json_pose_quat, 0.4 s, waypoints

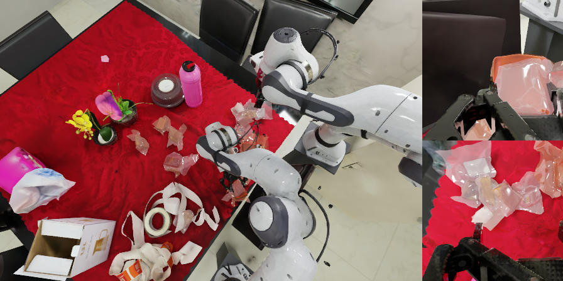R 359 -293 254, 0 0 -100, -36 93 1, 87. L 190 62 58, -81 46 -37, 49 87 0, 52. Camera 255 200 1022, 19 -26 -95, -80 -60 0
{"right": {"position": [0.359, -0.293, 0.254], "rotation": [0.002, 0.182, -0.983, -0.003], "gripper": 0.087}, "left": {"position": [0.190, 0.062, 0.058], "rotation": [0.543, -0.210, -0.800, -0.143], "gripper": 0.052}}

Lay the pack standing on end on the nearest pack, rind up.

{"right": {"position": [0.359, -0.293, 0.255], "rotation": [0.002, 0.183, -0.983, -0.002], "gripper": 0.088}, "left": {"position": [0.190, 0.062, 0.059], "rotation": [0.544, -0.209, -0.800, -0.142], "gripper": 0.078}}
